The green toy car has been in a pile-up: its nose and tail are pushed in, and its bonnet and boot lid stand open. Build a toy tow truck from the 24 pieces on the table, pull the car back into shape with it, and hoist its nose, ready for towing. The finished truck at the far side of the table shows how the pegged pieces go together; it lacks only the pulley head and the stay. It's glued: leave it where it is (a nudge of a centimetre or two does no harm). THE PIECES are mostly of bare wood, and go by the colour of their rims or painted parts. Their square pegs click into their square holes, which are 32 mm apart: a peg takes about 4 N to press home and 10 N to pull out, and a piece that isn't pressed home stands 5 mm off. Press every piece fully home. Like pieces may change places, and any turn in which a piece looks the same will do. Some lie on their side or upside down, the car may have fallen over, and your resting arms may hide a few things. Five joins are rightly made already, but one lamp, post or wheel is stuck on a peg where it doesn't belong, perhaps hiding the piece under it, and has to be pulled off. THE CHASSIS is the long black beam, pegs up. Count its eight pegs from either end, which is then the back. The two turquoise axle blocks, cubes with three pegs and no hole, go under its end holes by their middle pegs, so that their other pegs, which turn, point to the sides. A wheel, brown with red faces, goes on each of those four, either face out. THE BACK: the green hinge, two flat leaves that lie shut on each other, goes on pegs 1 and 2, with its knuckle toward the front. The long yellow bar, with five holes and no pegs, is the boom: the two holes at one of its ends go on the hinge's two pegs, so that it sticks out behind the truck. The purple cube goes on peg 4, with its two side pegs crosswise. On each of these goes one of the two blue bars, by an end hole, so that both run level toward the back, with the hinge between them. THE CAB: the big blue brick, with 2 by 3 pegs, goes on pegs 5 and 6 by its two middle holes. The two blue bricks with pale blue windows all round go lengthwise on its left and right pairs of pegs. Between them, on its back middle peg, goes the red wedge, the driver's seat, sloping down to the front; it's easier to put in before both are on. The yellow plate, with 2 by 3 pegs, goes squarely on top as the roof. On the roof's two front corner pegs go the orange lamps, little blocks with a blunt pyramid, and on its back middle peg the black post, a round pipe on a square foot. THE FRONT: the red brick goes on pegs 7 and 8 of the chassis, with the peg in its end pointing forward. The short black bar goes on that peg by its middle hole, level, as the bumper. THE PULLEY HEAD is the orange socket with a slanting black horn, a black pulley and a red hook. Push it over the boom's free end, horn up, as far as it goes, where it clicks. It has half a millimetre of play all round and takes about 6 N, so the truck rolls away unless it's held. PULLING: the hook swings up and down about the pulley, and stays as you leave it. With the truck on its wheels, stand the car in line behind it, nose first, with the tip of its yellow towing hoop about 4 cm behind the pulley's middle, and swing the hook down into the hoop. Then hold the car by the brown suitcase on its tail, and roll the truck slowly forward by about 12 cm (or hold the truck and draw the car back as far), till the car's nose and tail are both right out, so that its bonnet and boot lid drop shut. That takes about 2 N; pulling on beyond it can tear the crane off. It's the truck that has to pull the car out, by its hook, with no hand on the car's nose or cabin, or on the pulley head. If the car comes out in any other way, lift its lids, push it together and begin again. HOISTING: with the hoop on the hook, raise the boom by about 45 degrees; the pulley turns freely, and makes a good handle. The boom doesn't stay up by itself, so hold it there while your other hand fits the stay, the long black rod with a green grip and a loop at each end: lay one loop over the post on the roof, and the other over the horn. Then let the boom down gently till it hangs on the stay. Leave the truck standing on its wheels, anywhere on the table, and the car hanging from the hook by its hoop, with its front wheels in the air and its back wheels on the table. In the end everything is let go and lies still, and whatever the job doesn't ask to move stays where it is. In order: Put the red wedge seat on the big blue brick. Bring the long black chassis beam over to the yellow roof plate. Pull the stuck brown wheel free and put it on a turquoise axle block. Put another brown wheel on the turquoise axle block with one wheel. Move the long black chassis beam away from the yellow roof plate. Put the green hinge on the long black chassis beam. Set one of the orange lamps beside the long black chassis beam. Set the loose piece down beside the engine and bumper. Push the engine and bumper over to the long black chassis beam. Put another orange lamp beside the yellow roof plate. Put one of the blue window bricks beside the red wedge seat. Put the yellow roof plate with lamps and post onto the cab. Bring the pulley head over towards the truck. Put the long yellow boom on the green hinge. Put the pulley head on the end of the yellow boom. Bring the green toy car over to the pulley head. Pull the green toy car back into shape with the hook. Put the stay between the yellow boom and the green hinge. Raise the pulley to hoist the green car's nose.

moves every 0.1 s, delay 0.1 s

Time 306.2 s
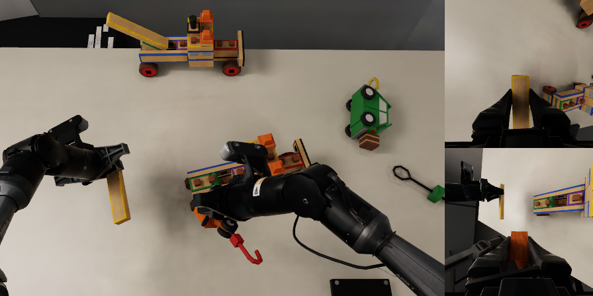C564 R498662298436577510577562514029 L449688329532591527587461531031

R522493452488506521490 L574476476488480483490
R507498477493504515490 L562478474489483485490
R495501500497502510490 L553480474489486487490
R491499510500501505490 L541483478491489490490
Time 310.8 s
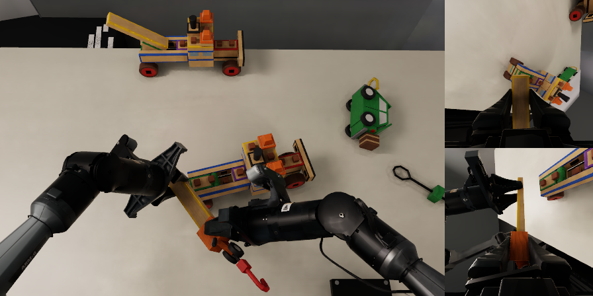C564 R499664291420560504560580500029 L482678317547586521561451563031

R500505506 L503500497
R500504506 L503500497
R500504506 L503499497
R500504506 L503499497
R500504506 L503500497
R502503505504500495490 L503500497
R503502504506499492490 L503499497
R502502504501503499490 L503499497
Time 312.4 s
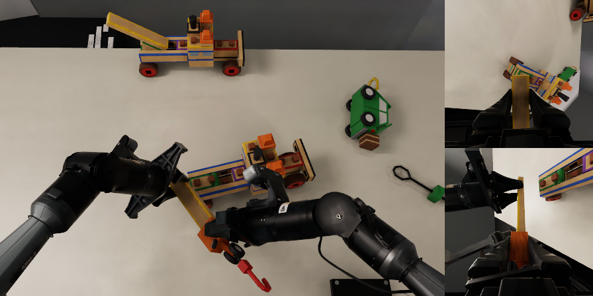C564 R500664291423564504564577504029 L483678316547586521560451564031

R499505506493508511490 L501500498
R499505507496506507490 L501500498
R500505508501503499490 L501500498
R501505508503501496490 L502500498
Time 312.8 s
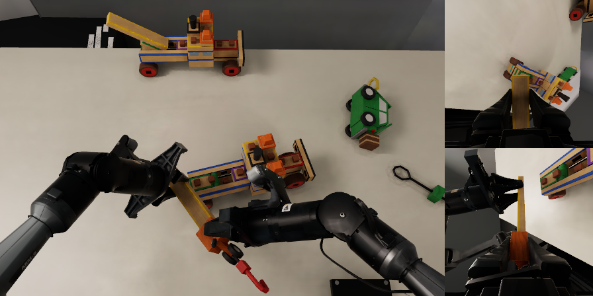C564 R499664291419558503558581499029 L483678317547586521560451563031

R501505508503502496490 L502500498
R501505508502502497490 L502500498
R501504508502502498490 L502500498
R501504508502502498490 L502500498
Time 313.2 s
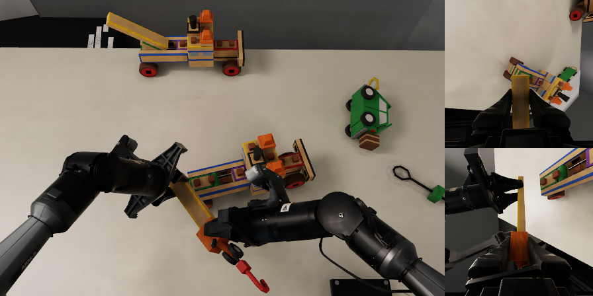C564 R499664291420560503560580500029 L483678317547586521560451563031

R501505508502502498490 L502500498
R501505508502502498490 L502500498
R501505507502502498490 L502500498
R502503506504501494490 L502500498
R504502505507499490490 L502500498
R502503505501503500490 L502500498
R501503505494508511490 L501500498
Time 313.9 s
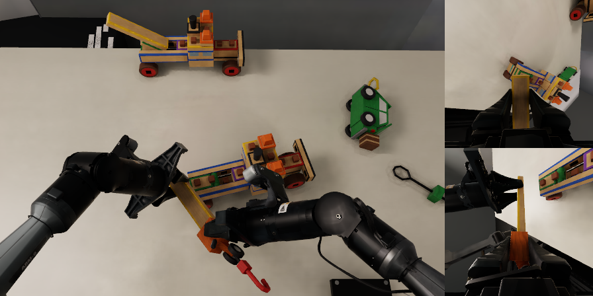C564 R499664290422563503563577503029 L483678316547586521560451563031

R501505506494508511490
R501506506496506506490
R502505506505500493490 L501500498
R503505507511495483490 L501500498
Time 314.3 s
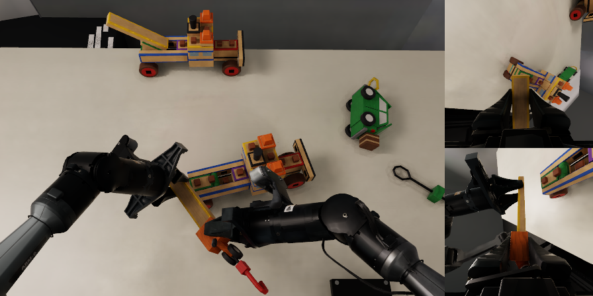C564 R499664290417556504555583496029 L483678316547586521560451563031

R502504508510496485490 L501500498
R501503509506499491490
R500504507497505504490
R499505507491510514490
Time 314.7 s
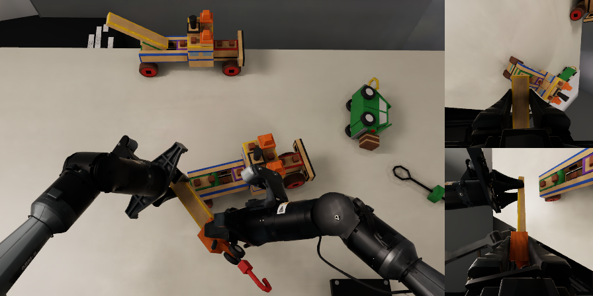C564 R500664290424565504565576506029 L483678316547586521560451564031

R499506507495507508490
R501505509501503499490 L501500498
R502505509503502495490 L501500498
R502505508503502496490 L501500498
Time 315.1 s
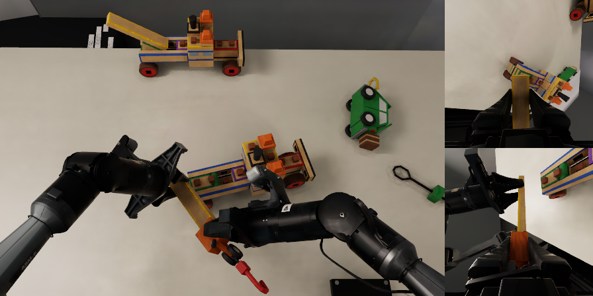C564 R499664290419558503558581499029 L483678316547586521560451564031

R501505508502502497490 L501500498
R501505508502503497490 L501500498
R501505508502503498490 L501500498
R501505508501503498490 L501500498
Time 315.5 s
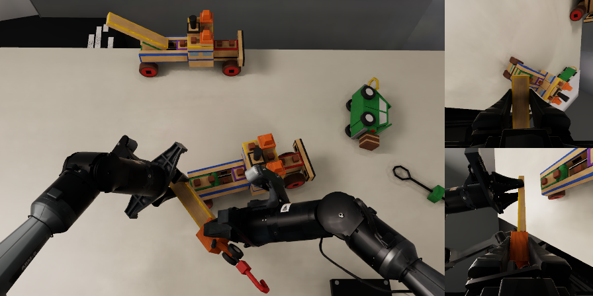C564 R499664290420560503560580501029 L483678316547586521560451564031

R501505508502503498490 L501500498
R501505508502503498490 L501500498
R503504505502503498490 L501500498
R505502502502503498490 L501500498
R507501500501503498490 L501500498
R508501499501503498490
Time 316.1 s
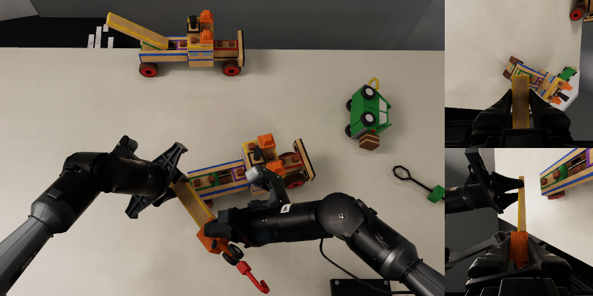C564 R499663290420560504560580501029 L483678316548585521560451564031

R507501498
R506502498 L498500501
R505503499 L497500502
R504503500 L496500503
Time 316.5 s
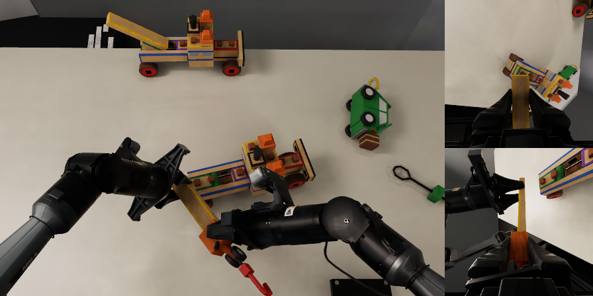C564 R501663289420560505560580500029 L484678315549585519559452565031

R504504500 L496501503
R503504500 L496501503
R503504500 L496501503
R502503499 L497501503
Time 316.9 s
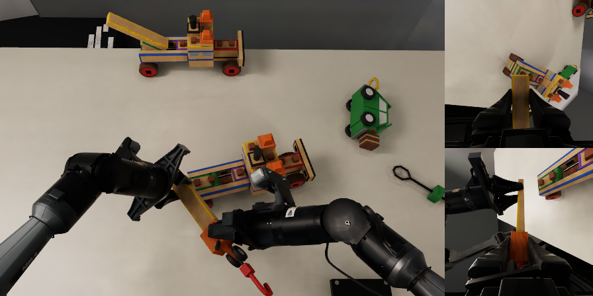C564 R501663290421561506561580500029 L484678315548585519560452564031

R501501499 L498500502
L498501502
L499501502
hold
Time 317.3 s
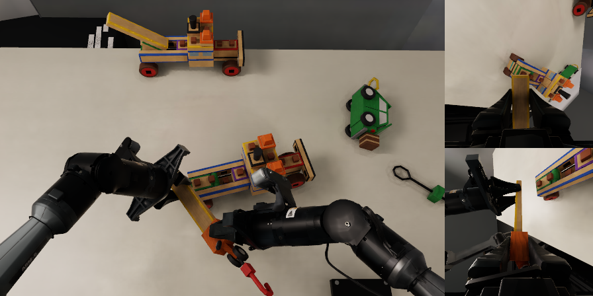C564 R502664290421561507561579500029 L484678315548586519560452564031

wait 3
R499500499
R498501500
R497502501499499500490
R496503501
R496502501
R497501501
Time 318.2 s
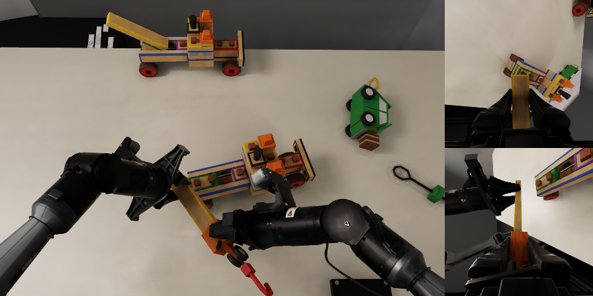C564 R502664290421562507562579500029 L484678315548586519561452563031

R497500501
R497500501
R497500501
R498500501
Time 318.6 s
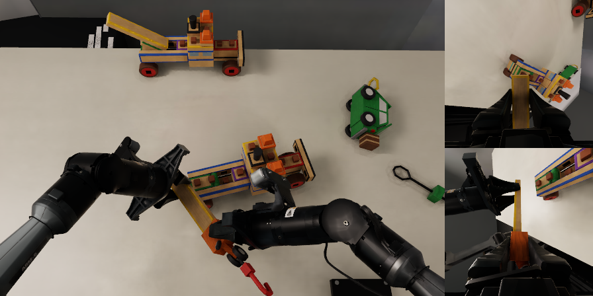C564 R501664290422562506562579500029 L484678315548586520560452563031

hold
hold
hold
hold
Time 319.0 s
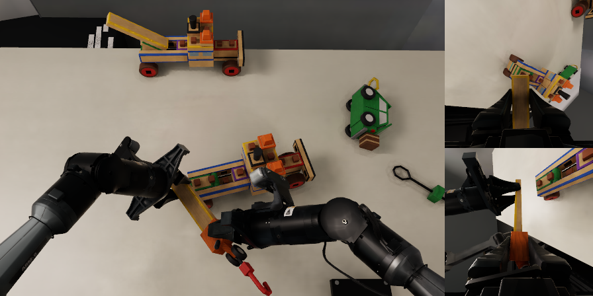C564 R501664290421561506561579500029 L484678315548586520560452563031

hold
R499500501
R498500502
R497501503
R497501504
R497501504
R498501504
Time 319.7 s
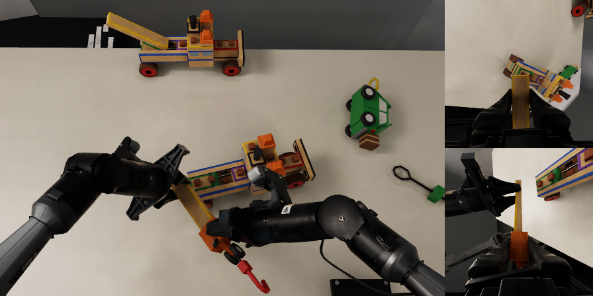C564 R500665291421562506562579500029 L484678315548586520561452563031

R498500502
hold
hold
hold
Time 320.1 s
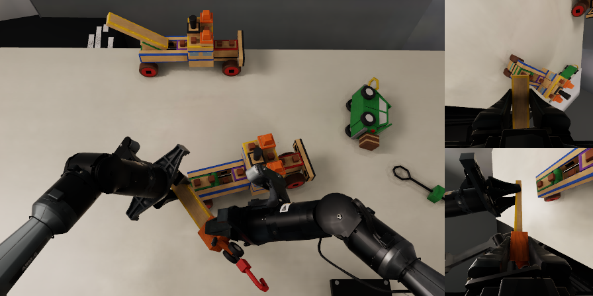C564 R500665292421562505562579500029 L484678315548586520561452563031

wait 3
R500500503 L501499498
R501500505501501499490 L503498496499500499490
R501501507501502499490 L504498494498501499490
R501501507 L505497493
R502501507 L505497493
R502501506501502499490 L505496494500502499490
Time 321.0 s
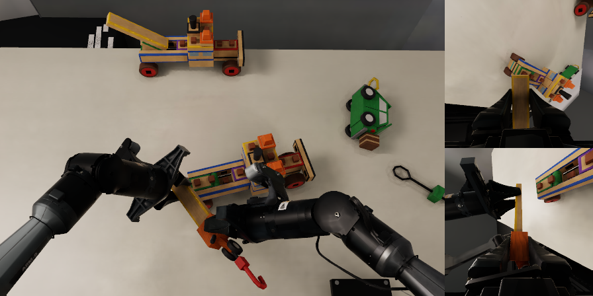C564 R499666293422562506562578499029 L484678314548586518560453565031

R502500506 L504496495
R502499505 L503496495
R502499505 L503496495
R502499505 L503496495
R502499505 L503497495
R502499505 L503497495
R502500504 L503497496
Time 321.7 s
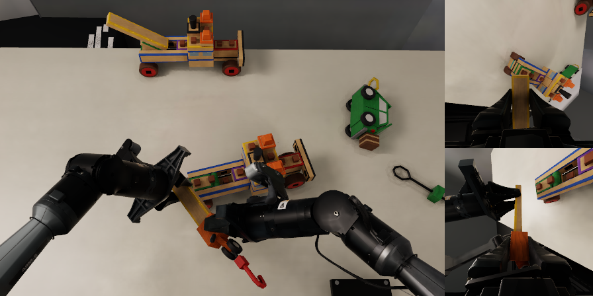C564 R499666293422562506562578499029 L485678314548586518560453565031

R502500503 L502498497
R502501503 L502499497
R502501503 L501499499
R502500503
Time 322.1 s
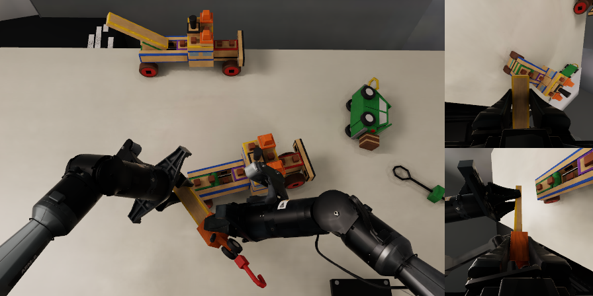C564 R499666293422562507562578499029 L485677314549585518560452564031

R501500503
R501501502
R501501502
R501501502
R501501502
R501501502
R501501502
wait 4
L501500498499501499490
R500500502 L502499498
R500500502 L503499497
R499501503 L504498496
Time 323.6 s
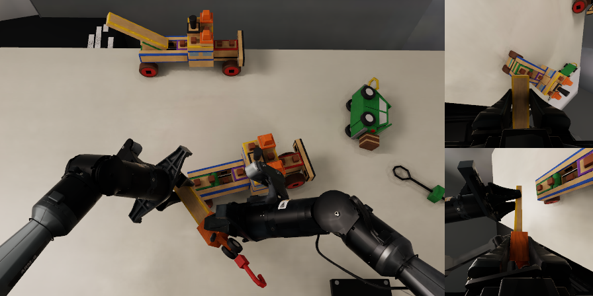C564 R499665293422562507562578500029 L485677314550585519560451564031

R499501503 L504498496499501499490
R499501502 L505498496
L503499496
L502499497
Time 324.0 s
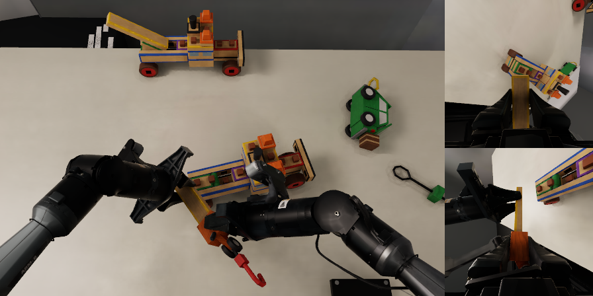C564 R499665294422562508562578499029 L486677313550584518560451563031

L501500498
L501500498
L501500498
L501500498
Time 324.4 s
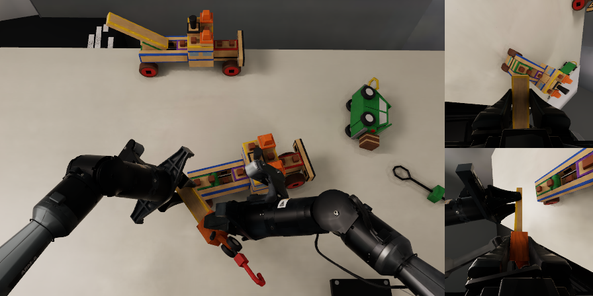C564 R499665294422562508562578499029 L487677313551584518560451563031

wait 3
R500499500 L500500499
R500500500500500501490 L501499498499500499490
R500500501 L502499498
L502498497
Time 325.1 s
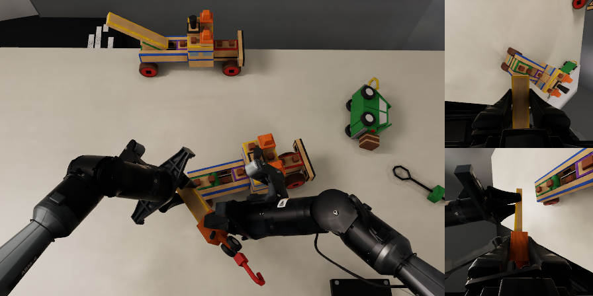C564 R499666294422562508562578499029 L487676313551584518560451563031

R500500501 L503498497
R500501502501501500490 L503498496498500499490
L503498496
L503498496
L503498496
L503498496
L503498496
L503498497
L503498496
L503498496
R499500500500500500490 L502499498
R498499498 L502499499
R498498497500499501490 L501500501499499499490
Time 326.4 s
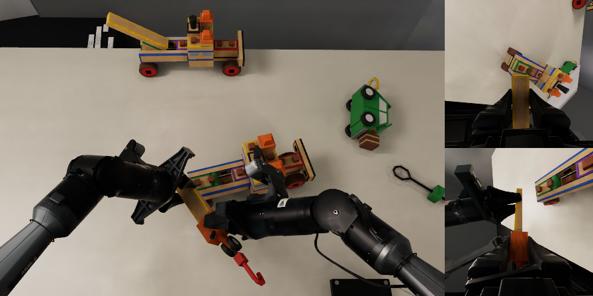C564 R499665294422562508562578499029 L487676313551584518560451563031

R498497496 L501500502
R498497495 L501500503
R497497495500498501490 L501500504
R497497495 L501501504
R498497495 L501500504
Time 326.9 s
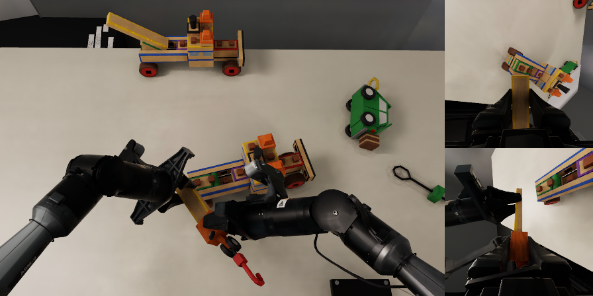C564 R499665294422562508562578498029 L487676312551584517560451563031

R498497495 L501501504
R498497495 L501501504
R498497495 L501501504
R498498495 L501501503
R498498495 L501501503
R498498495 L501501503
